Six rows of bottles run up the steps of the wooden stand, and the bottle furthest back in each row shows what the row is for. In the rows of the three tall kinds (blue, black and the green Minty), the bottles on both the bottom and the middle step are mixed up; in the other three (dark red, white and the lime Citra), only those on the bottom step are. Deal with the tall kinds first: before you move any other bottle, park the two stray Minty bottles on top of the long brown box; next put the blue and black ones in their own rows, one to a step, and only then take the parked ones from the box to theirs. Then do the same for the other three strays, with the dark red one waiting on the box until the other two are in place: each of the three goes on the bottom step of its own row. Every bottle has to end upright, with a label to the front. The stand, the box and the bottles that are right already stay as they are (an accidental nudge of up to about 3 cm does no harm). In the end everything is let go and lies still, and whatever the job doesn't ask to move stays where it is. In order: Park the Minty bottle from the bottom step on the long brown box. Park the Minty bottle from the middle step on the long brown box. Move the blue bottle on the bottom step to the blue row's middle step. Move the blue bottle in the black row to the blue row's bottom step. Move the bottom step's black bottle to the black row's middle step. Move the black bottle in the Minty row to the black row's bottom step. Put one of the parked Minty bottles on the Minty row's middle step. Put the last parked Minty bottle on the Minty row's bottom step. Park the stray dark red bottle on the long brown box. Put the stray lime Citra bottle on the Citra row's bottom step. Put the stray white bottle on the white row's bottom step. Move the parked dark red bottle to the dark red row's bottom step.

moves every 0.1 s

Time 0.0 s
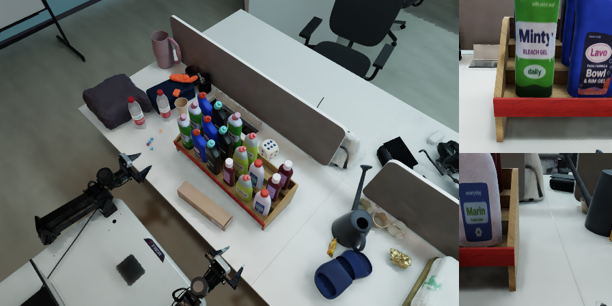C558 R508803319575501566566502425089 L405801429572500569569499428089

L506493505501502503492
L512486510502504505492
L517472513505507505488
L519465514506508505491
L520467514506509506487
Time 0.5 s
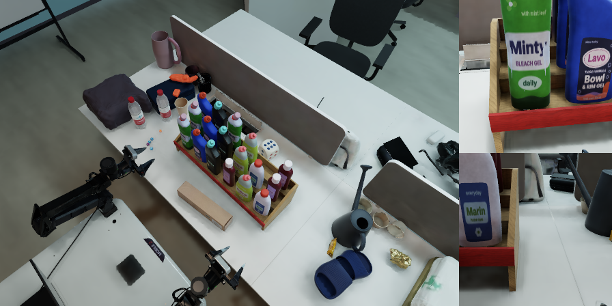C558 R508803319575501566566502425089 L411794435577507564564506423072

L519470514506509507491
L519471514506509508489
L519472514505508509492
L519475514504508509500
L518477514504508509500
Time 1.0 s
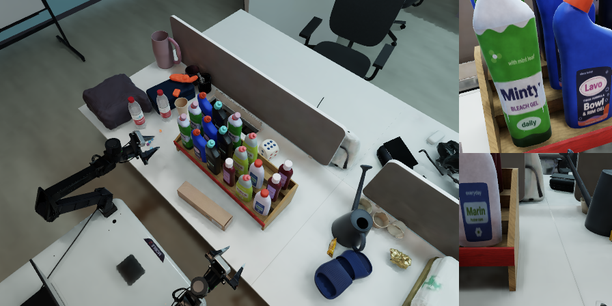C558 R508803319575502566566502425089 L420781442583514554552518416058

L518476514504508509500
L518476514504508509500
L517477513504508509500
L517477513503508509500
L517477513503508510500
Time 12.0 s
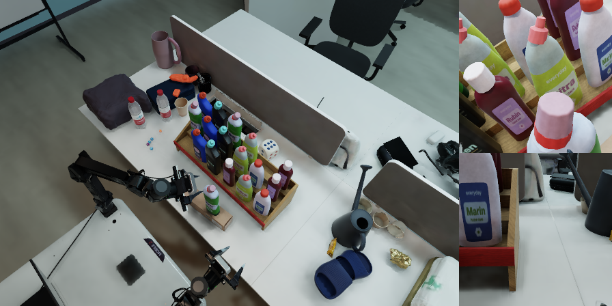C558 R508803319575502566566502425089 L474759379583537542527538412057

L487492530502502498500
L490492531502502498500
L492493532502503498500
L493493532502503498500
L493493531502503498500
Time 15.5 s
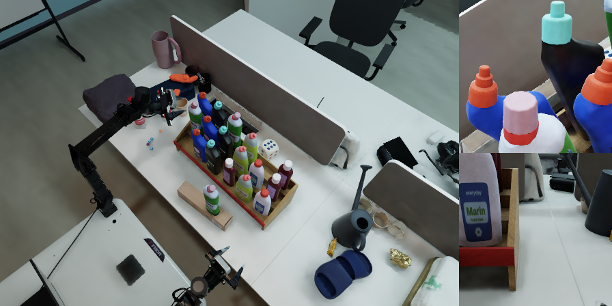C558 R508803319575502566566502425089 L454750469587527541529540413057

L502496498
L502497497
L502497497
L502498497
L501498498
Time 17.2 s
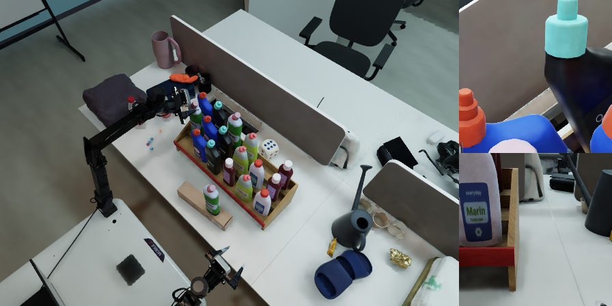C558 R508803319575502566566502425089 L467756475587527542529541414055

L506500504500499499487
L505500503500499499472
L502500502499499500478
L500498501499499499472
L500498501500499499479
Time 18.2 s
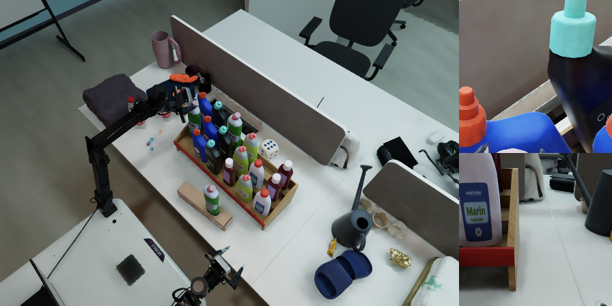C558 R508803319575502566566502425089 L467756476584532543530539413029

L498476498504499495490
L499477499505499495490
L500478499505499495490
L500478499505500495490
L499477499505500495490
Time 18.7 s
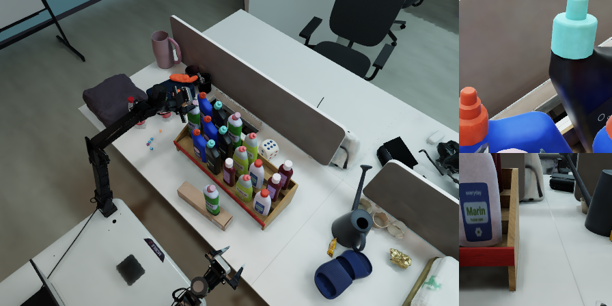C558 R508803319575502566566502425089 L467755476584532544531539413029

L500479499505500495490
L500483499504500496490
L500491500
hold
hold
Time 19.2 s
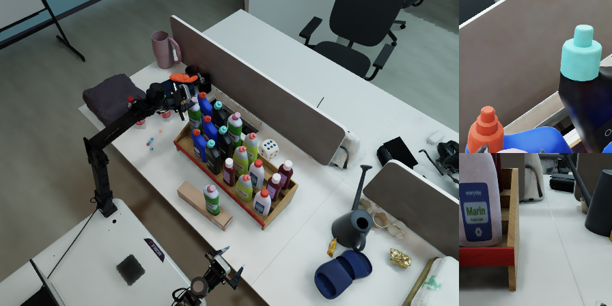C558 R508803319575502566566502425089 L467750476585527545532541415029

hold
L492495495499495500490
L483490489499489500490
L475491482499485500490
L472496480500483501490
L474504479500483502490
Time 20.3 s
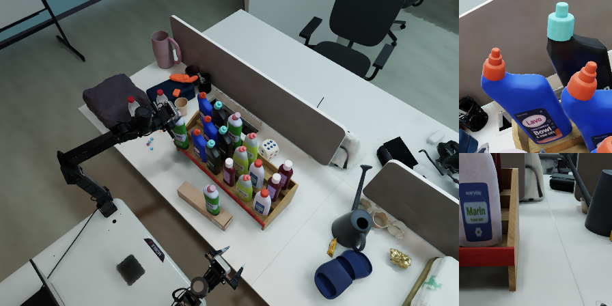C558 R508803319575502566566502425089 L451746451569527567554542428029

L503510469499502500490
L506509469499504500490
L509508469500504500490
L510508470500504500490
L511509470500504500490
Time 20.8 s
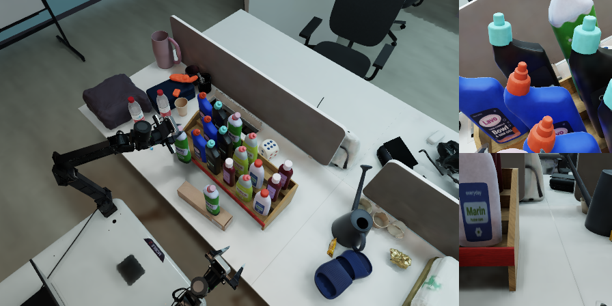C558 R508803319575502566566502425089 L455748434576527560547541422029

L511510471500504500490
L512509471500503500490
L512509471501503500490
L513509471501502501490
L513510471500501501490
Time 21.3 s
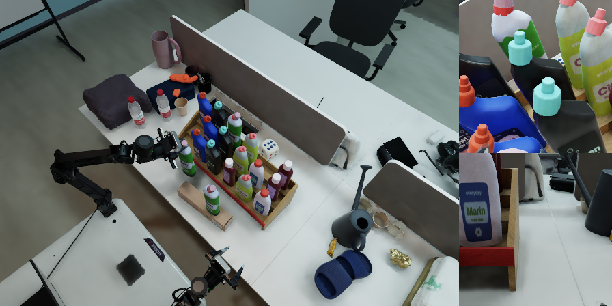C558 R508803319575502566566502425089 L460751417582526552540540418029

L513511471500500501490
L513512471500500501490
L513514472
L513516473501499502490
L513519473501498502490
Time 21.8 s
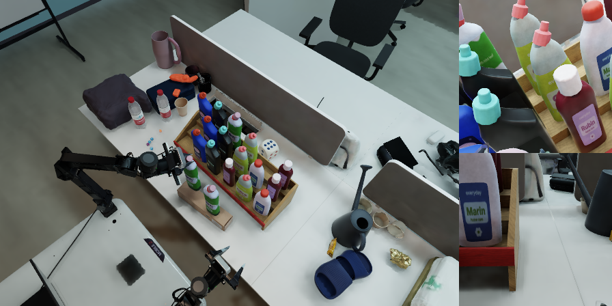C558 R508803319575502566566502425089 L466754401584525548536540416029

L511519476501498502490
L507516486501497502490
L504518494502497502490
L503520497502496502490
L503522497502496502490
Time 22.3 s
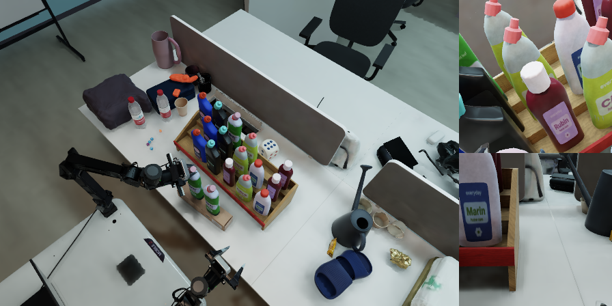C558 R508803319575502566566502425089 L469759393585525547535540415029

L503520496501497502490
L502517499501497502490
L501515503502497502490
L500515505502497502490
L500516505502497503490
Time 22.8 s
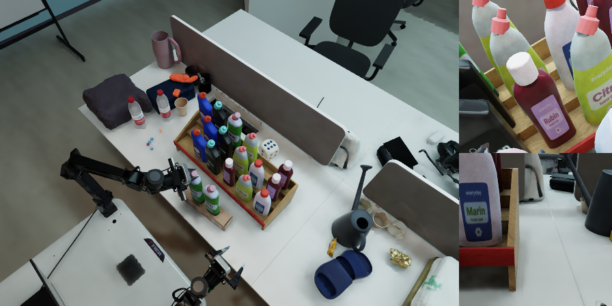C558 R508803319575502566566502425089 L470764391585525547535539415029

L500514504502497503490
L500511502501498502530
L501510501501499502530
L501511501501499503524
L499520501502500508506
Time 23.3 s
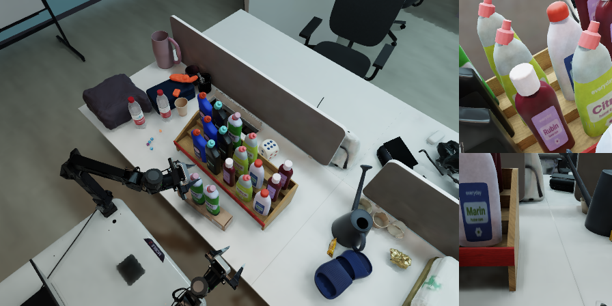C558 R508803319575502566566502425089 L471762391586521547538536415057

L499522501503500509500
L499522501503500509500
L498523501503499509500
L498522501502499509500
L499520502502499508500
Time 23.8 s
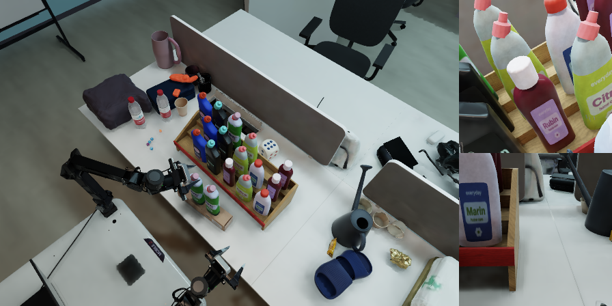C558 R508803319575502566566502425089 L471764391585524547536539415057

L499514501502500505500
L499507500
L500503500
hold
hold
L491495494
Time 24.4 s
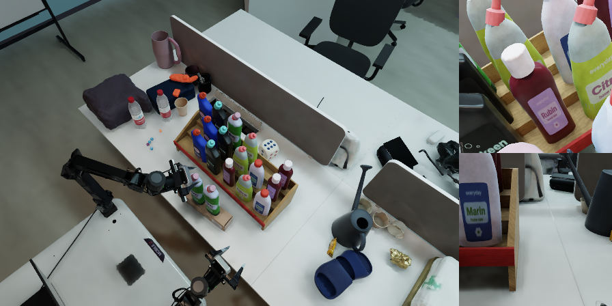C558 R508803319575502566566502425089 L470767391584526547535541416057

L481491488
L473488488498502501500
L471489493497505502500
L473493507497505503500
L477496517498505503500
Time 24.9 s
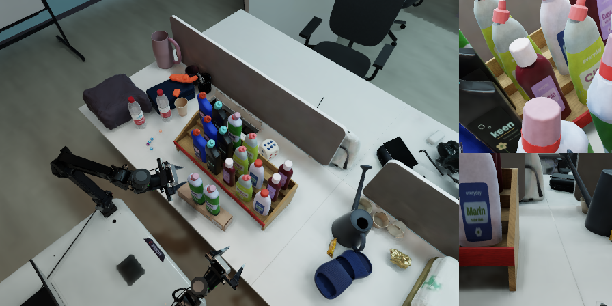C558 R508803319575502566566502425089 L458761390586528543530539413057

L484500526501503503500
L490502529503501503500
L495503531504499503500
L498503532505498502500
L500503533505498501500
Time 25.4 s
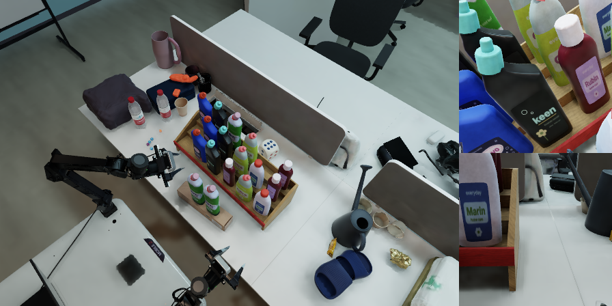C558 R508803319575502566566502425089 L454762406583530547531545416057

L502501533504498500500
L504501532504498500500
L505502532504498500500
L505504532504498501500
L505503532504498501500
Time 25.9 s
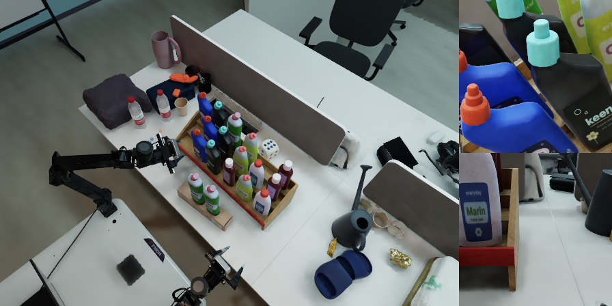C558 R508803319575502566566502425089 L455764423579528555536550422057

L505501519
L505499516
L505497518502500499500
L504497519
L503497511
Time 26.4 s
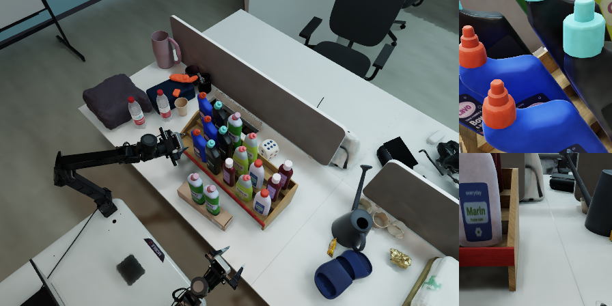C558 R508803319575502566566502425089 L456766433577528558537553424057

L503496509501500499500
L504496509
L503497509
L503497508501501499500
L503496507
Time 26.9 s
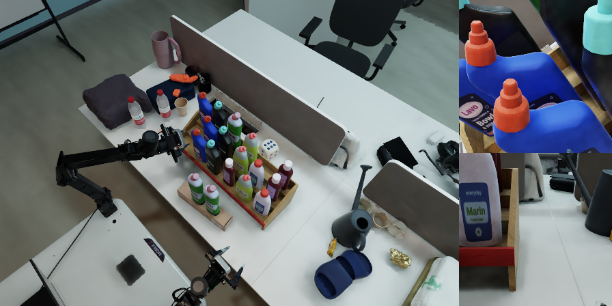C558 R508803319575502566566502425089 L457767437576528559538554425057

L503496507502500499500
L503496506
L503496505
L502495503
L502494500
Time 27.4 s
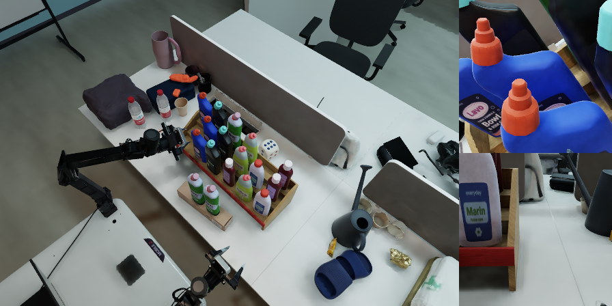C558 R508803319575502566566502425089 L457767440575528560538556426057

L502495499
L502495499
L502495499
L501496500
hold
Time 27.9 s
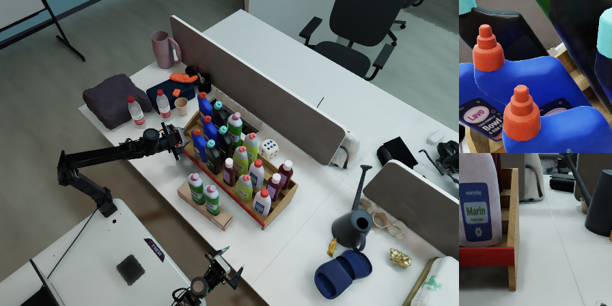C558 R508803319575502566566502425089 L458766439576527559538555426057

hold
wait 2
L508504506
L515508513500499499500
L520512517
L521511518
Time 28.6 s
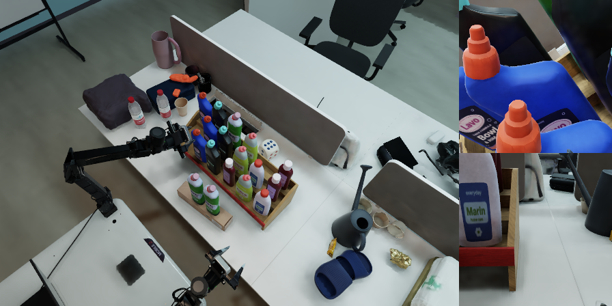C558 R508803319575502566566502425089 L464770444576527560539555426057

L519508516
L516507515
L510503509
L506502505500499500487
L505501504501499500487
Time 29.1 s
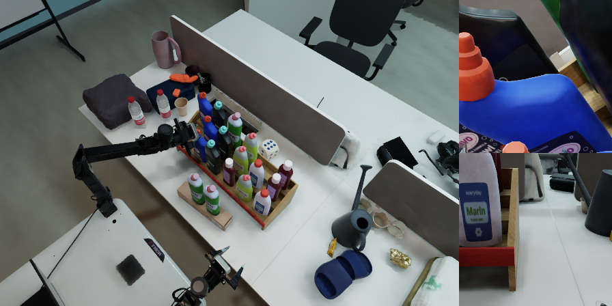C558 R508803319575502566566502425089 L469772449576526560539555426049

L504502503500500500472
L502501501500500500478
L500499501500500500472
L499499501500499500477
L499492501500499499470
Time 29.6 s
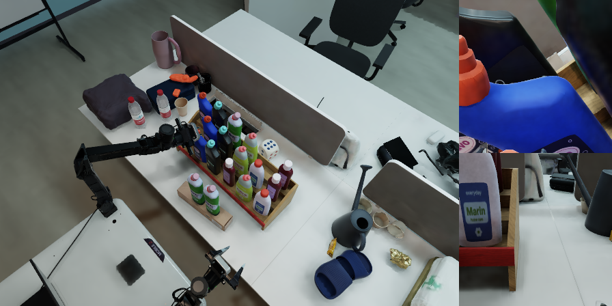C558 R508803319575502566566502425089 L470773450576527559538555426030

L499485500501499499470
L497480502500500500470
L496474504501500500490
L497475504
L500477502503500495490
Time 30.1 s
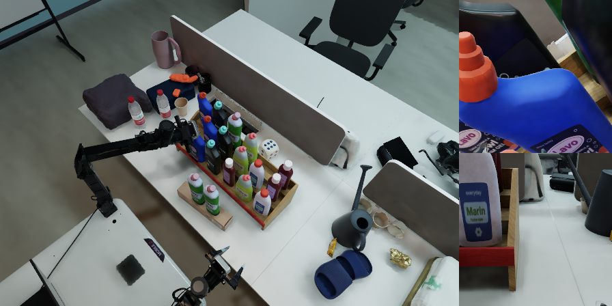C558 R508803319575502566566502425089 L469771451574533559535556425030

L501480501503500494490
L501479501503500494490
L502478501503500493490
L502478501503500493490
L501481501503499494490
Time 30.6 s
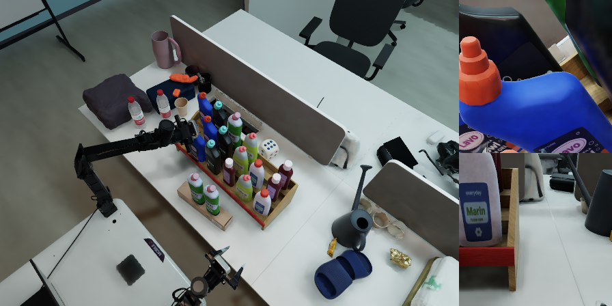C558 R508803319575502566566502425089 L469770451574532559536556425030

L500485501502499495490
L500490500501500497490
L500496500
hold
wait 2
L496492505500503501490
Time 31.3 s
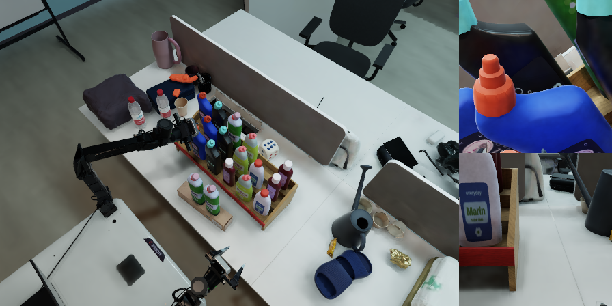C558 R508803319575502566566502425089 L469766451576529559537555425030

L491484510499506501490
L486482518500510501490
L484485521501514501490
L486492524500515502490
L490496524500516502490
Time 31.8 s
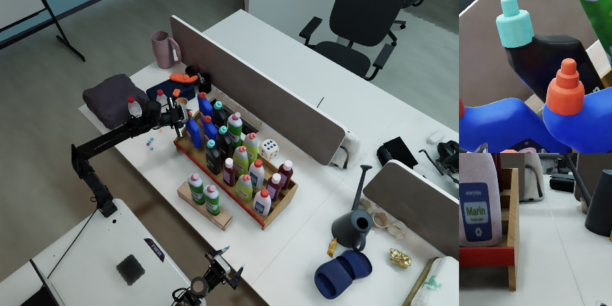C558 R508803319575502566566502425089 L462756463584526547527555421030

L497503525498512502490
L500508527497508503490
L505512526497497502490
L507513522498491501490
L506510516499491500490
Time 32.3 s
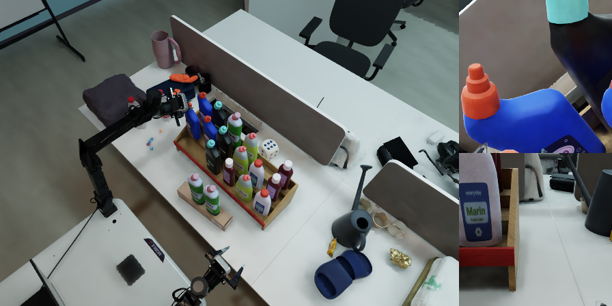C558 R508803319575502566566502425089 L461758476583528549528554421030

L507509511500492499490
L507510509501492499490
L507513508501492499490
L505515505500495500490
L502515503
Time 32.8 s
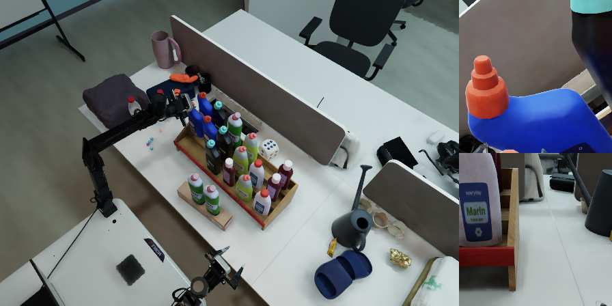C558 R508803319575502566566502425089 L464761479577525558538556426030

L502513501499500501490
L502512500
L502513500
L501513500
L501510500499500501528
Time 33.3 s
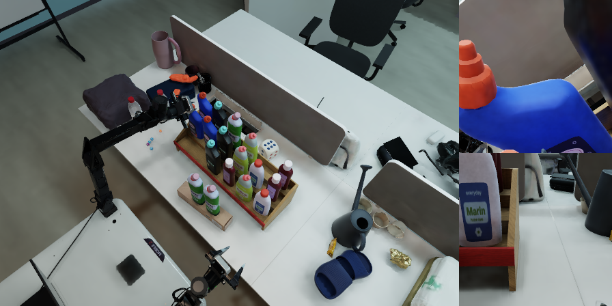C558 R508803319575502566566502425089 L464764479577525558538556426032

L501507500499500501528
L500507500499500502523
L499522499495500506505
L500530499493500508500
L500531499493500508500
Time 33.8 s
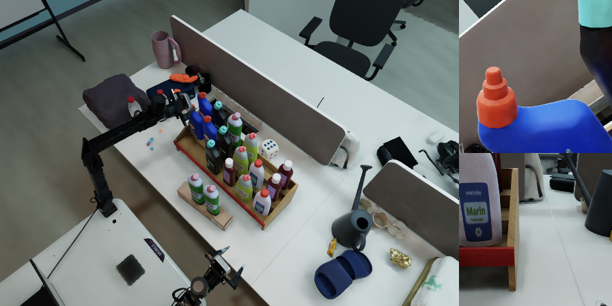C558 R508803319575502566566502425089 L464759479578520559540557428057

L500526499494500506500
L500518499496500504500
L500510500498500502500
L500505500
L500504500
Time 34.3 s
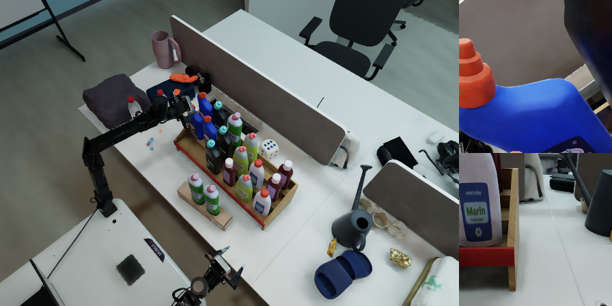C558 R508803319575502566566502425089 L464764479577525558538556426057

L500502500
hold
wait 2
L491496493
L482491485
L482483476502500500500
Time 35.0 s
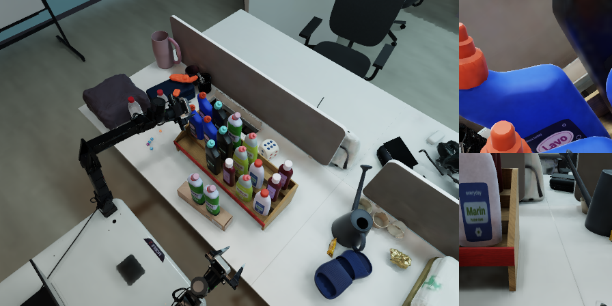C558 R508803319575502566566502425089 L460764476577527558537555425057

L487478472505500499500
L500486469503501500500
L511491469
L508495481
L508497485499501500500
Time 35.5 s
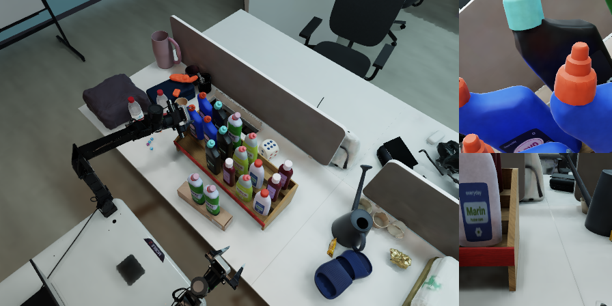C558 R508803319575502566566502425089 L462760463578526557535557426057

L510496485
L513494482499501499500
L508494489
L506496493
L506497494500500500500
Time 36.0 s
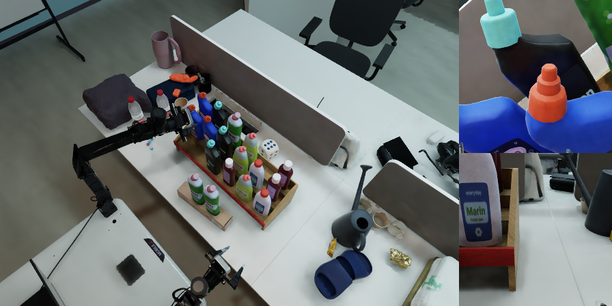C558 R508803319575502566566502425089 L466759457578526556535557425057

L507496492
L506496493
L505496495499500499500
L505497495
L505496495
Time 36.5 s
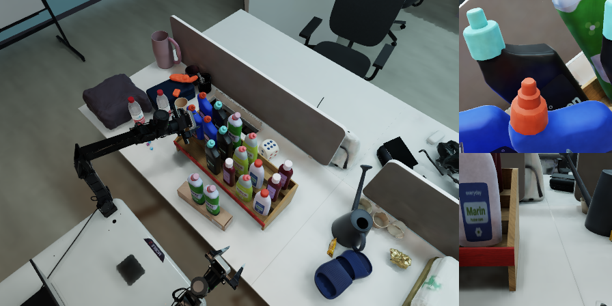C558 R508803319575502566566502425089 L469759454579527555533556424057

L505496495
L502496498
L501497500
L500496500
L500496500
L500496500
L500496500
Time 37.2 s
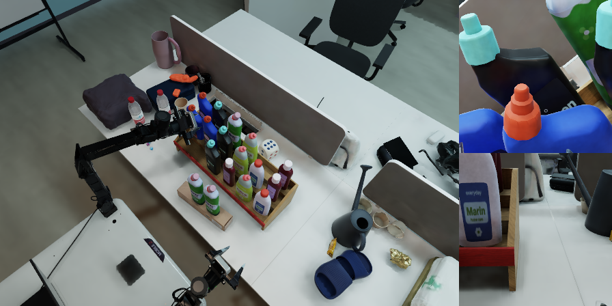C558 R508803319575502566566502425089 L470759453579527555534556424057

L500497500
L500497500
hold
hold
hold
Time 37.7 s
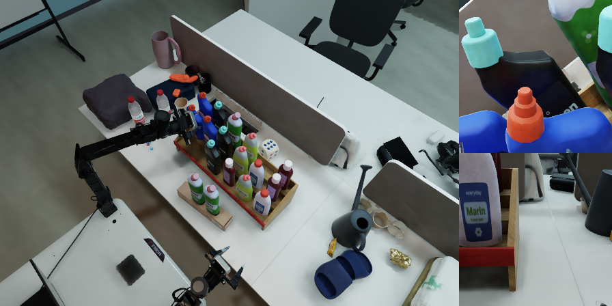C558 R508803319575502566566502425089 L470758453579527555534556424057

hold
L508505506
L515509511
L521512516
L522511517500499499500
L520507517
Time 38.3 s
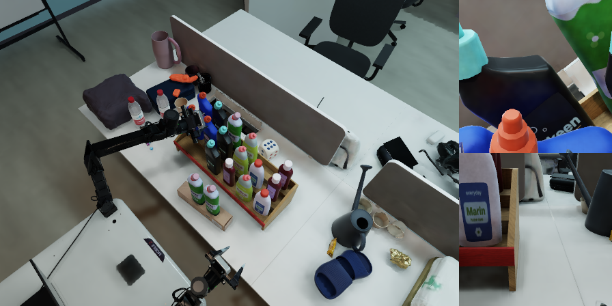C558 R508803319575502566566502425089 L478763458578528555534555424057

L518506516
L510502510
L506501507501500498488
L505499506501500498488
L504499505500501499472
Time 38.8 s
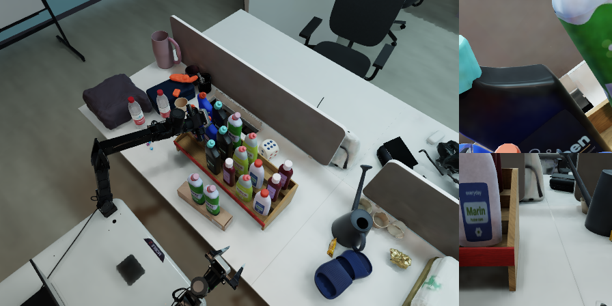C558 R508803319575502566566502425089 L482765462578527556535555425041

L502499502500501499478
L501498500500501499472
L501498501500500500477
L500491501500500499470
L500485500501500499470
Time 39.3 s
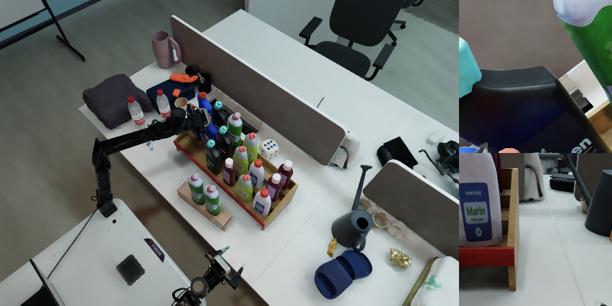C558 R508803319575502566566502425089 L483765463578528556534555424030

L496480498500500499470
L493475496499499498490
L495476497500499497490
L498476499502499495490
L499476500503500494490
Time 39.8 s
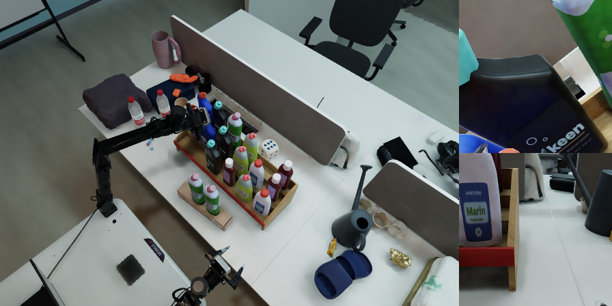C558 R508803319575502566566502425089 L481765462576535555532553422030

L499476501504500493490
L500476501504500493490
L500476501504499493490
L500477501504499494490
L500481501503500495490
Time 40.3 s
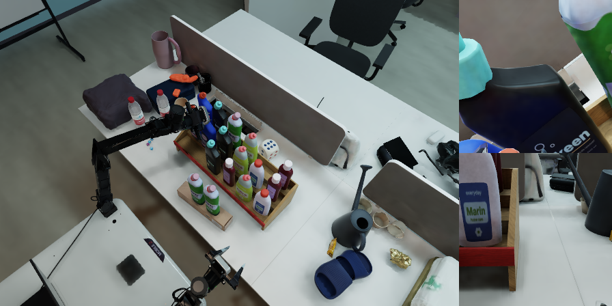C558 R508803319575502566566502425089 L481762462577531556534554423030

L500488501502500497490
L501495500
hold
hold
hold
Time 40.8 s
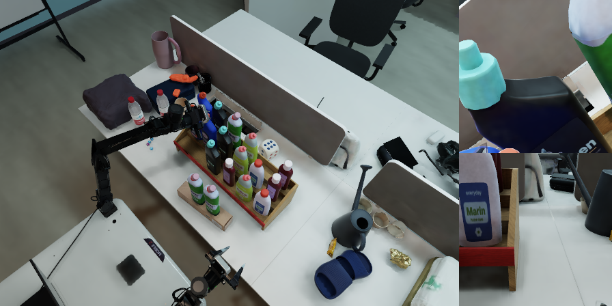C558 R508803319575502566566502425089 L481759462578529556535554424030

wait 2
L491498495498498501490
L482495491496496501490
L471496490496495501490
L467501491497495500490
L466509497499498501490
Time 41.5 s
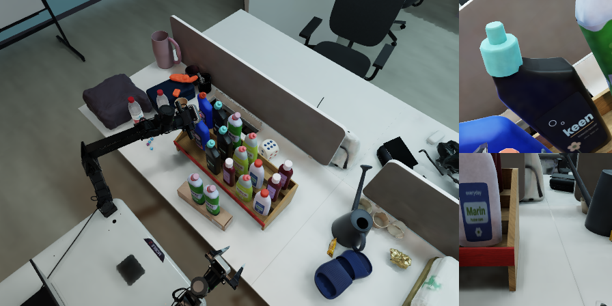C558 R508803319575502566566502425089 L471756458575530558539552424030

L468512502501501500490
L470512510503503500490
L473511513503504500490
L477515514502504500490
L482518512501503500490
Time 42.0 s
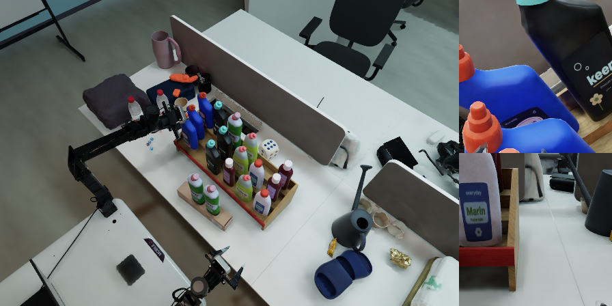C558 R508803319575502566566502425089 L456762464576528558537554425030

L490515507
L495514504501503499490
L497514502501503498490
L497515502
L497513502501501500490
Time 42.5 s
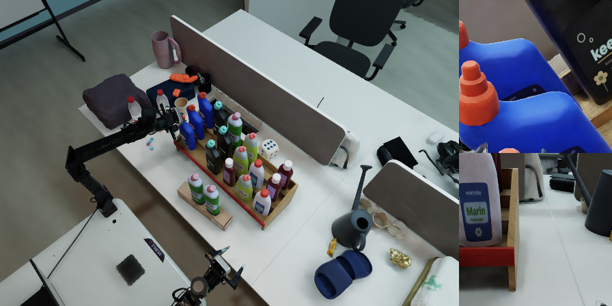C558 R508803319575502566566502425089 L453769466577527557537555425030

L499508501
L500506500
L501508499
L501511499
L501512499
